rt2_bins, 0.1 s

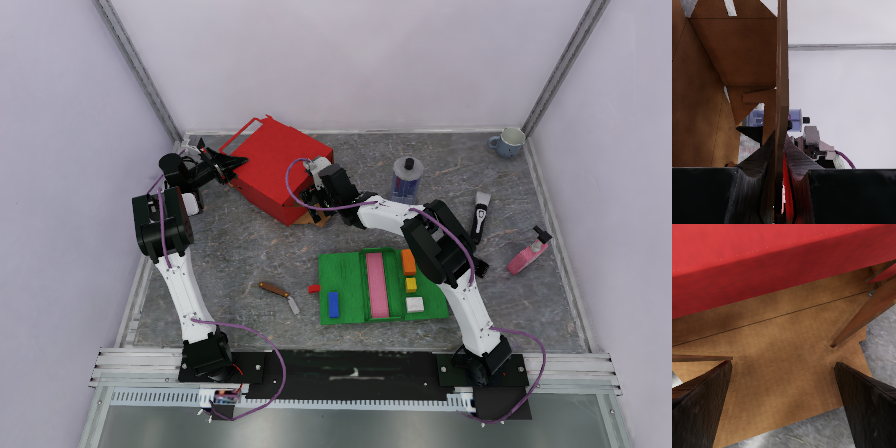R 457 76 36, 64 47 -60, 61 -79 3, 85. L 539 301 125, 66 -75 -1, -1 -2 100, 2. Camera -153 -5 970, 50 4 -87, 2 -100 -4

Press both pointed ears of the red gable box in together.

0 128 128 128 128 128 128 1 128 128 128 128 128 128 255
